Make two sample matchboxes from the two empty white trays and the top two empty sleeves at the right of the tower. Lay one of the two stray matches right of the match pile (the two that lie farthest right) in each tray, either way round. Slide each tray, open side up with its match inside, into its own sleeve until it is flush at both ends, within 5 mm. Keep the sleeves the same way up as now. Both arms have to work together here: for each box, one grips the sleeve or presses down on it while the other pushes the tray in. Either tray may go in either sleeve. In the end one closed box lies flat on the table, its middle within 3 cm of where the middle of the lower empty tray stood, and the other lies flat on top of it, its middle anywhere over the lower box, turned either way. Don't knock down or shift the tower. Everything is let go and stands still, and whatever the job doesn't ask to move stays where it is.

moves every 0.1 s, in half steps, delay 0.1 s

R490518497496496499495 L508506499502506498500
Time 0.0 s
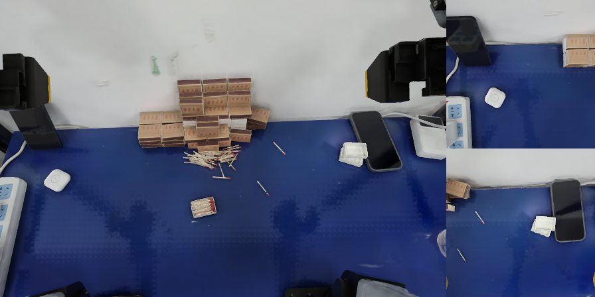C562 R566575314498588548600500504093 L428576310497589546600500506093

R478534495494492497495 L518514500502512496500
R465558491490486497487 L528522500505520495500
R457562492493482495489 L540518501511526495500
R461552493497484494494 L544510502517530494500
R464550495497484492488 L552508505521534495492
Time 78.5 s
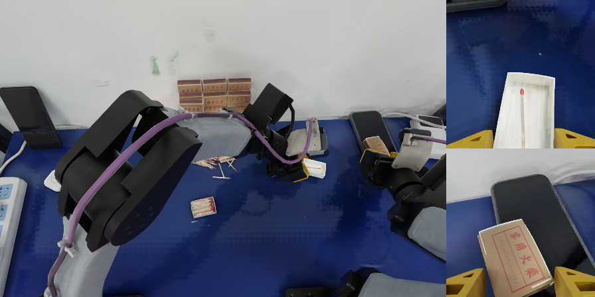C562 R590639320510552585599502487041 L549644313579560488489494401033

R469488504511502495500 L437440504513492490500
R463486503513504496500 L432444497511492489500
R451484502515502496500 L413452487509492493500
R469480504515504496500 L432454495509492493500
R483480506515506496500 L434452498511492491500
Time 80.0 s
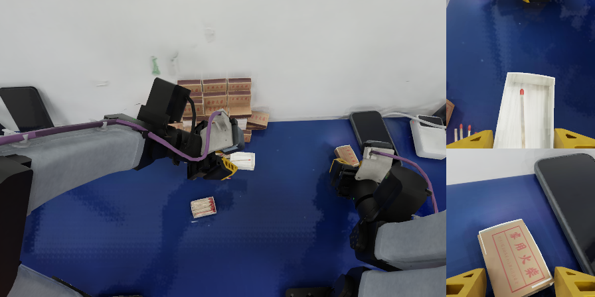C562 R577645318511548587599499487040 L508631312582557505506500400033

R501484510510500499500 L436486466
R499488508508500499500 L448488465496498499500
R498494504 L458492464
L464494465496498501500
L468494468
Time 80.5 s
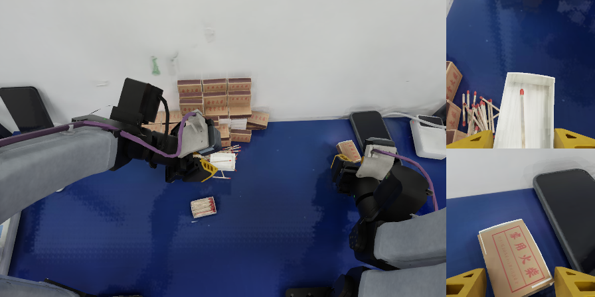C562 R577642319512544589599499487040 L499630311581558507509500400033

L470492470
L470492470
L472494470494498499500
L474494468
L480494469
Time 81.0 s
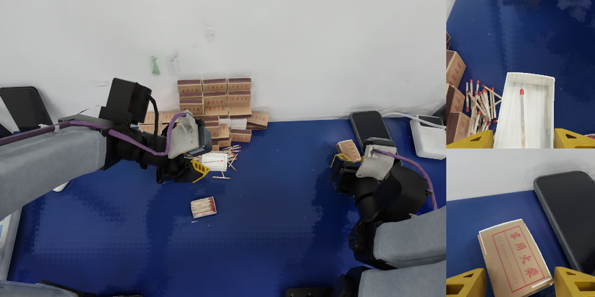C562 R577642319512543589599499487040 L495629310581558508510500400033

L486494470
L490494470
L489496472
L489494474
L489494474
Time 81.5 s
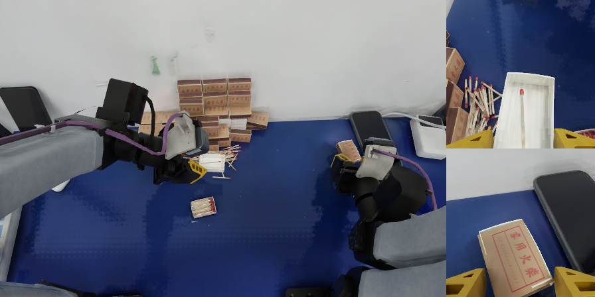C562 R577642319512543589599499487040 L494629309581558508510500400033

L493494479
L496498487
L499502494
L498504498
hold
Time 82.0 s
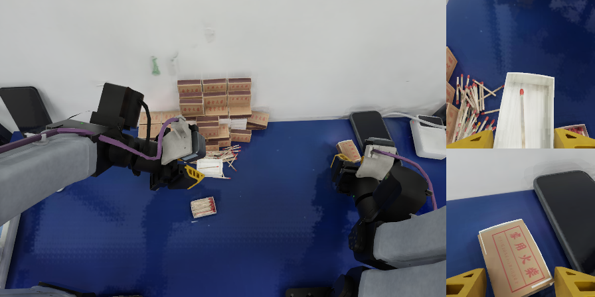C562 R577642319512543589599499487040 L493628306581558507510498400033

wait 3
R500510500496500501500
R500518498494500503500
R500522500492500503500
R502518502494500503500
R503512504496500501500
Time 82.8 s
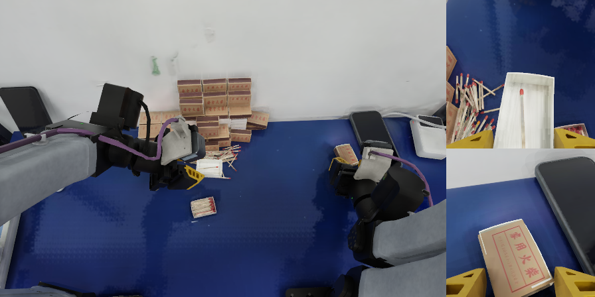C562 R576645318511548587599500487040 L492628306581558507510498401033

R505508509496500501500
R505504511
R506502513
R506502513500500500500
R505502511
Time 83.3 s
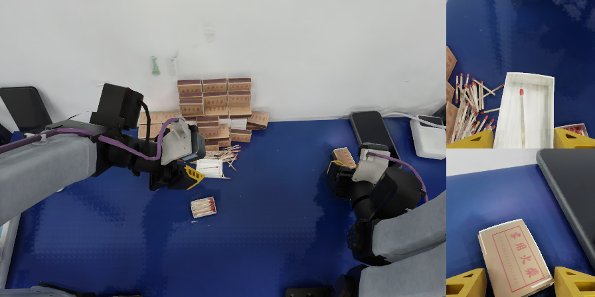C562 R576648318511550586599501487040 L492628306581558507510498401033

R505502509498500502514
R505502509498500502512
R505500509498500502507
R505496511
R505494511
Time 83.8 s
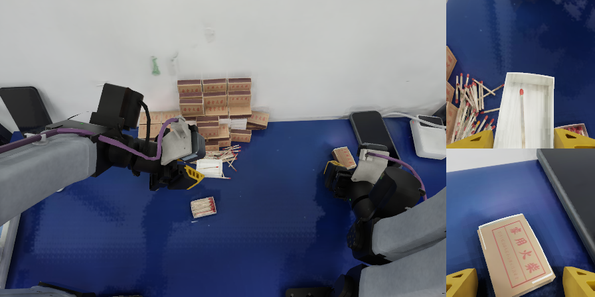C562 R576649318511552585599501487052 L492628306581558507510498401033

R505494509
R501474506
R499454506502498500500
R487452508502488498500
R473474507498478502500
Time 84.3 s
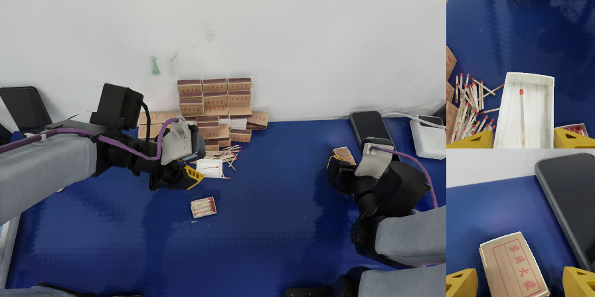C562 R577643320511548587599500487052 L492628306581558507510498401033

R453514504487464504500
R437524506488450502500
R427514517494442501500
R423510520496438499500
R419508520498436500500
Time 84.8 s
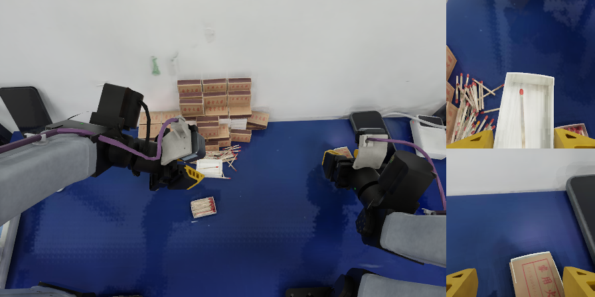C562 R571642323495551586600501506052 L492628306581558507510498401032

R415506517500434500500
R415508515500432500500
R416508513500432502500
R414508511500432502500
R412508507500432502500
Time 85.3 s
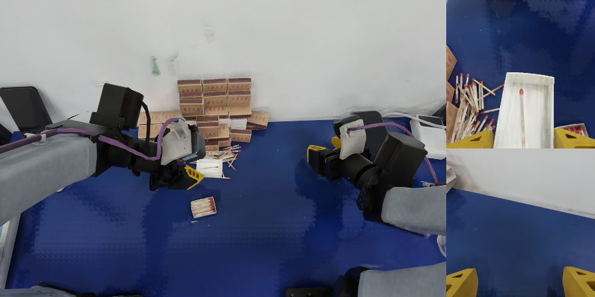C562 R560642329467552579592500539052 L492628306581558507510498401032

R413510503498432504500
R415512501498434504500
R416512497497434506500
R416514493495434505500
R421514490495438507500
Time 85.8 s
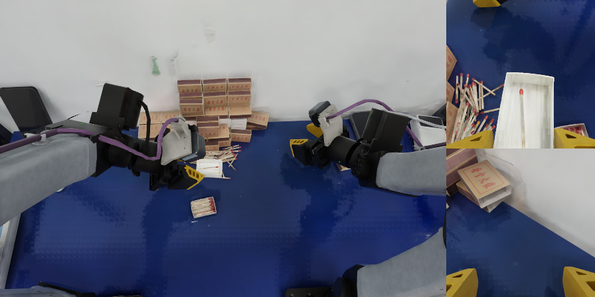C562 R547643335442552563573498569052 L492628306581558507510498401032

R427514487495446507500
R438516478493456509500
R447516475493468509500
R454514478495478509500
R460512481495484509500
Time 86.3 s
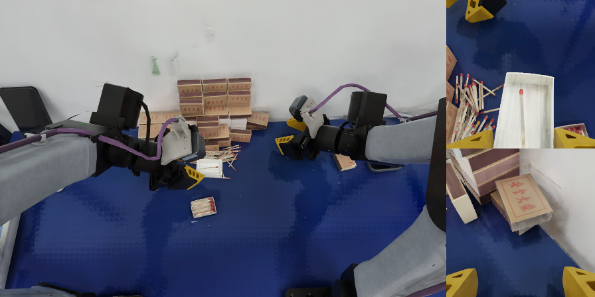C562 R538644337430553547555498584052 L492628306581558507510498401032

R464512485495486509500
R467510490497488510500
R469508494497488510500
R468506498499490508500
R476502501501492508500
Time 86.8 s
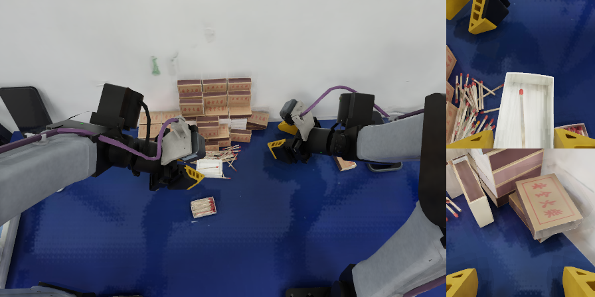C562 R534646335427554542550500586052 L492628306581558507510498401032

R480500499501494508500
R486500498499496508500
R488502496499496508500
R488502496499494508500
R488502496499494508500
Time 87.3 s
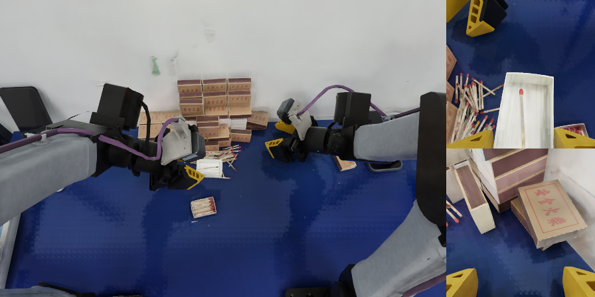C562 R532646336427554542550500587052 L492628306581558507510498401032

R489500495499494508500
R488496496501496506500
R492494499
R496496499
R498500498
